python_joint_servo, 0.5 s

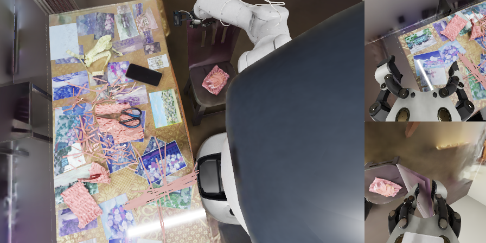R joints -123 -36 130 -60 -69 -30 30, 129 -819 11, 23 -43 -88, 3 -90 44, 31. L joints 82 -84 -116 -117 61 -35 -70, 459 343 197, 78 -22 -59, -29 -96 -2, 121. Camera 226 1 891, -2 -28 -96, -100 6 0
right.servo_j([-2.153, -0.624, 2.273, -1.041, -1.205, -0.520, 0.527])
right.gripper.move(0.031)
left.servo_j([1.436, -1.466, -2.031, -2.037, 1.069, -0.608, -1.226])
left.gripper.move(0.121)

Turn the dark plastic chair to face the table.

right.servo_j([-2.228, -0.666, 2.362, -1.072, -1.202, -0.512, 0.526])
right.gripper.move(0.018)
